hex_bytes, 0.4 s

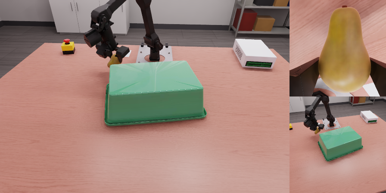R -150 469 969, 18 95 25, -81 0 59, 56. Camera 545, 0 59 80, 100 0 0

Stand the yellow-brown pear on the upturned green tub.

7AC74762A7E2B7B7DE828
